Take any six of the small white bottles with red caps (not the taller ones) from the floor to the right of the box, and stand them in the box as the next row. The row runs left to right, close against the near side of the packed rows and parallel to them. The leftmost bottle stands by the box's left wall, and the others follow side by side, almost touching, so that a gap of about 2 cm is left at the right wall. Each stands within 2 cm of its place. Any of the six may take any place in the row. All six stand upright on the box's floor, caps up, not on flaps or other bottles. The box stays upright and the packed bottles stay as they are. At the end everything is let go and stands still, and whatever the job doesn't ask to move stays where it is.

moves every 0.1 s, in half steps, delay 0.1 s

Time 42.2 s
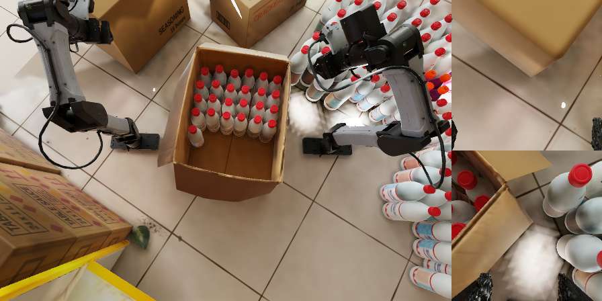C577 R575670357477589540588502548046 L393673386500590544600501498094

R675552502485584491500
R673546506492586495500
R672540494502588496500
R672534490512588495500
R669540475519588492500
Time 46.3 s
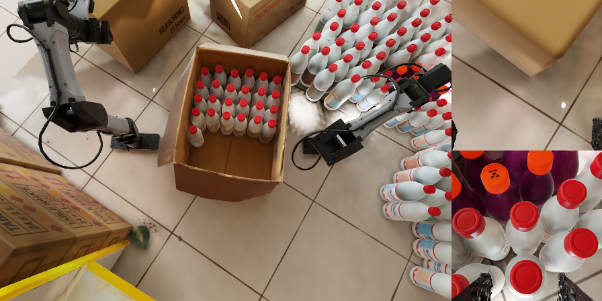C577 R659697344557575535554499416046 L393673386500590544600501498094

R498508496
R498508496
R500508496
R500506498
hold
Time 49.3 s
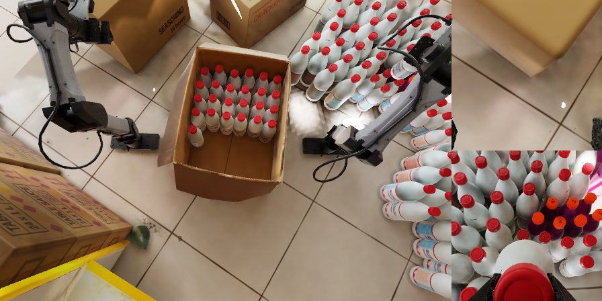C577 R633645352543567561584497445031 L393673386500590544600501498094

R331426573526404500490
R319444540518400503490
R308452511516398503490
R301448476518396505490
R302444453521396508490
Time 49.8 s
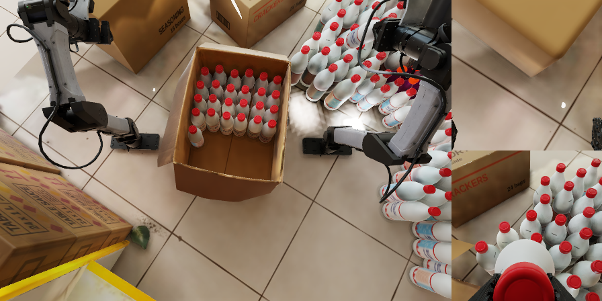C577 R596636363489560579599500514031 L393673386500590544600501498094

R312440431523400514490
R319438418524404518490
R322460406517408517490
R320478402511410515490
R327498393507420513490
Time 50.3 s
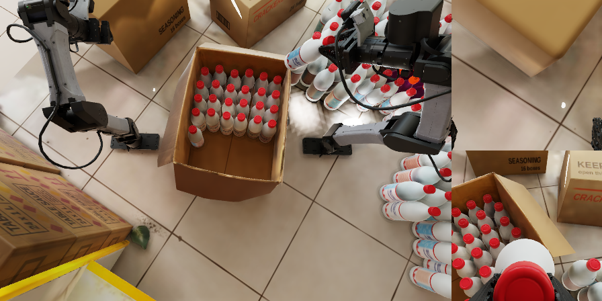C577 R557635345436558550562501579031 L393673386500590544600501498094

R333504389505426512490
R334510383503434514490
R336512384501444516490
R343522386499454516490
R343530390497462516490
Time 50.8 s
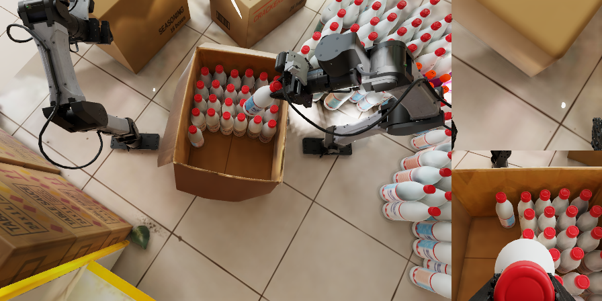C577 R526649321427567511517502599031 L393673386500590544600501498094

R344554408497472510490
R346572424496480506490
R352592450498488502490
R357606469500492500490
R367614515504500498490
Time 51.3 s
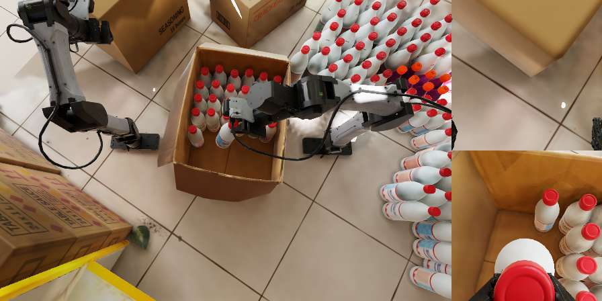C577 R501673306436576498501503600031 L393673386500590544600501498094

R372618554506506498490
R388586561508504503490
R405556562511502507490
R423516540509496513490
R430488526510494519490
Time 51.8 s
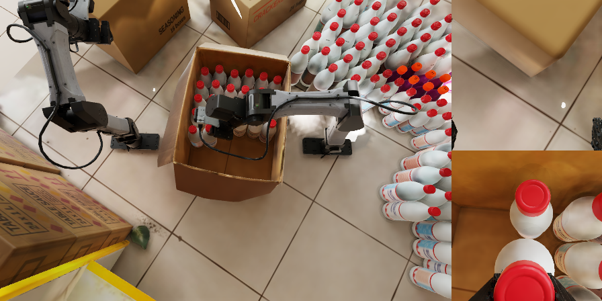C577 R484702314447585503506501600031 L393673386500590544600501498094

R449476512508494519490
R464474505506494522490
R480482504503496514490
R492496503502498504490
R492486503502498506490
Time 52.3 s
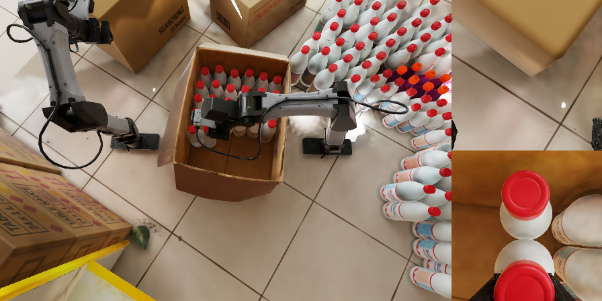C577 R483708315450586503506500600031 L393673386500590544600501498094

R490482503502498506490
R490482503502496506490
R490482503502496506490
R490482503502496506490
R490482503502498506490
R490482503502498506490
R490482503502498506490
R490482503502496506490
R490482501502496506490
R492482501500496506490
R492482503500498506490
R490482503502498506490
R492484503502498506490
R490482503502498506490
R492482503502498506490
R492482503502498506490
R492482501500498506490
R492482501500498506490
R490482501500498506490
R492482503502498506490
R492482503502498506490
R492482503502498506490
R492482503502498506490
R492482501500498506490
R473478508501500514490
R455472516502500522490
R453482516504500520504
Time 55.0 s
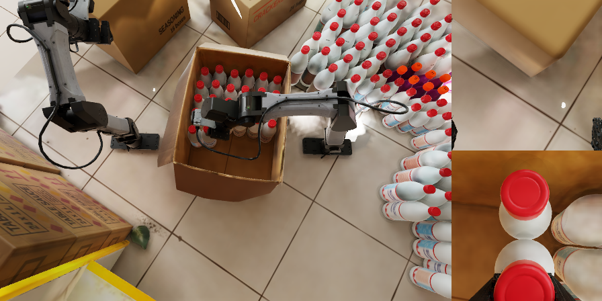C577 R483708315450586503505499600031 L393673386500590544600501498094

R455492514503500516500
R475508508502500506517
R496522504500500496516
R524490498497502490511
R554468492497504482500
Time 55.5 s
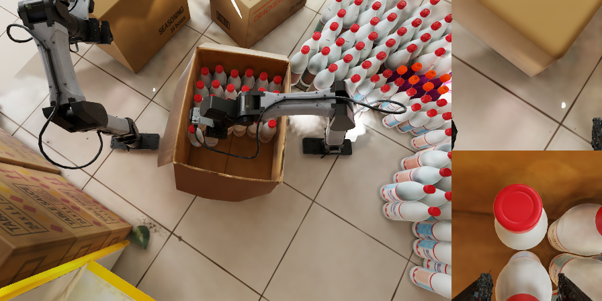C577 R481708317448585504506499600046 L393673386500590544600501498094

R574448492494506480500
R590436493492508481500
R627416504492514481500
R654402518492520479500
R680406538492526477500
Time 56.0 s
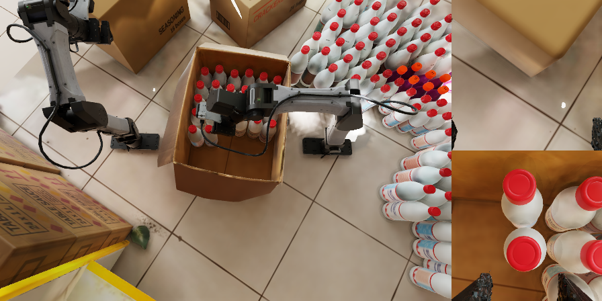C577 R490696317451587504509501600046 L393673386500590544600501498094

R693416551490532475500
R701440558490536471500
R699456557487538467500
R697466553488542469500
R692470549486544471500
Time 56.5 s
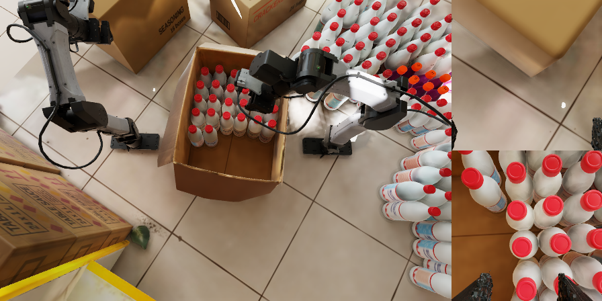C577 R519676331455589512530503595046 L393673386500590544600501498094

R686490550486550475500
R679506552486554479500
R676522548487560483500
R676534544487564485500
R675540536487566485500
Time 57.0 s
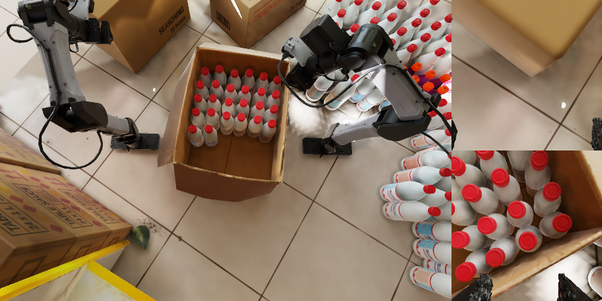C577 R551670348465590526564503577046 L393673386500590544600501498094

R675542528487566485500
R676548516485570485500
R673550506483572485500
R670548493479574488500
R667544485477576490500
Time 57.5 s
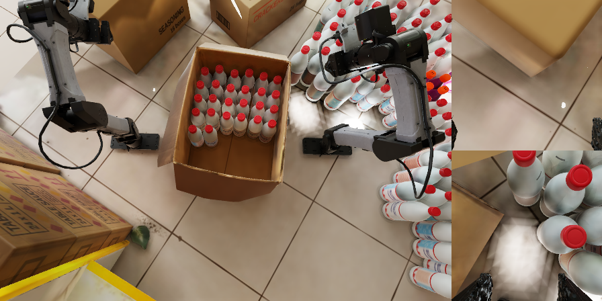C577 R588674359487590541596501528046 L393673386500590544600501498094

R667540483479578494500
R665536485484578497500
R662536471496578496500
R662534465506578494500
R659544453513576489500
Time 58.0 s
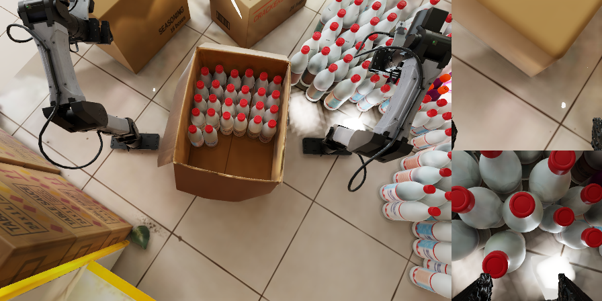C577 R626678358517591537593497464046 L393673386500590544600501498094

R659542449523574482500
R654552442526572476500
R656558442530572472500
R644554443530568472500
R636544443532566469500
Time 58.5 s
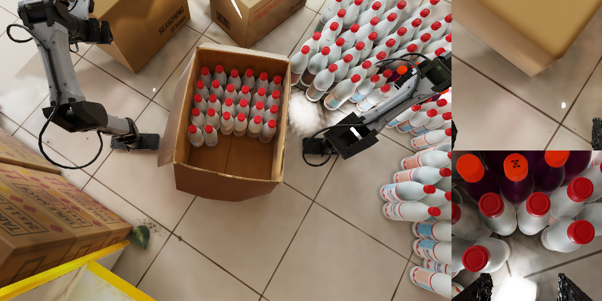C577 R657690343547584528558495419046 L393673386500590544600501498094

R596550468517542491500
R560564491503522512500
R529536508501506512500
R509506507502500502500
R498488504506500496500
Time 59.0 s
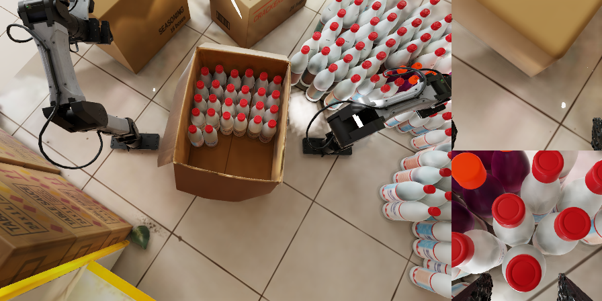C577 R672701337554582520538498408046 L393673386500590544600501498094

R494482504506500496500
R494492504
R494498504
R494498504
R494498504
R494498504
R496498502
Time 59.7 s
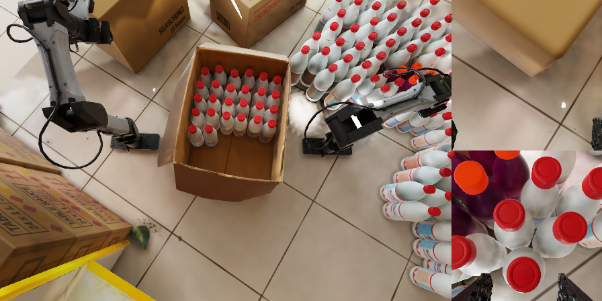C577 R672699337556580521538498408046 L393673386500590544600501498094

R496498502
R496500502
R494500502
R496500500
R496500500
R496500500
R496500502
R496500500
R496500500
R496500500
R494500502
R494500502
R496500500
R496500500
R496500500
R496500500
R496500500
R500540500495500514500
R504580502488500529500
R504592502487500533500
R500588500486500531500
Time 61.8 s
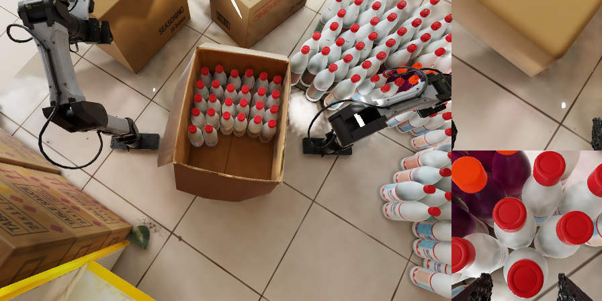C577 R673703337551583520538499407046 L393673386500590544600501498094

R494554496491500519467
R492534497495500512467
R490528497497500510482
R490528495497500510487
R490528495497500510487
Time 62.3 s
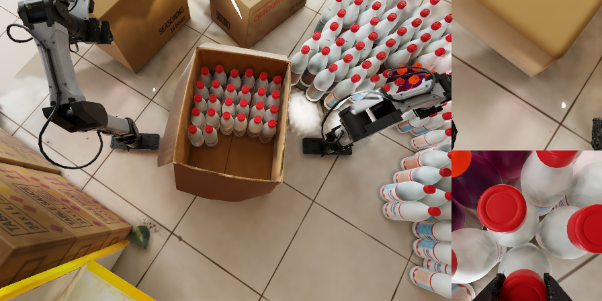C577 R674709338545588518538499407028 L393673386500590544600501498094

R490528497497500510487
R475488490497498508490
R459446483494496506490
R430410471491494511490
R411380461491492511490
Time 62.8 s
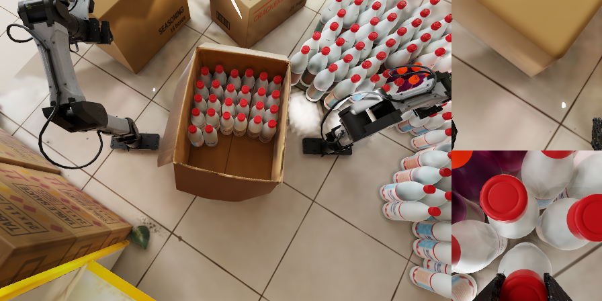C577 R672706337542589517538499407028 L393673386500590544600501498094

R393354468491484507490
R376348476489476507490
R381342497495464492490
R391340515500456476490
R393346543513446465490
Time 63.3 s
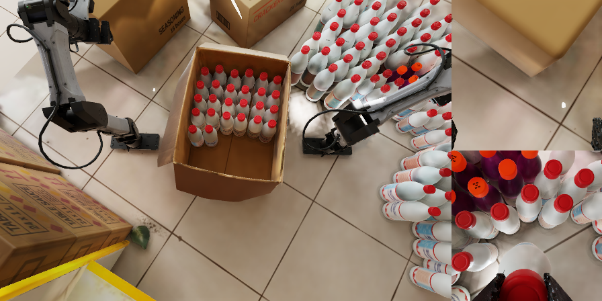C577 R658670336548585523547498412028 L393673386500590544600501498094

R395348566525440460490
R380370584534430469490
R369388591538424479490
R353422592531414492490
R342442589524408498490
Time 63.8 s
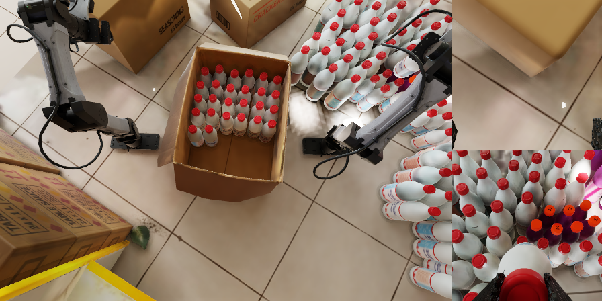C577 R633642352544565562583498445028 L393673386500590544600501498094

R333460571514404501490
R328466554512404501490
R325466526512404501490
R320462502514404501490
R319454464516400505490
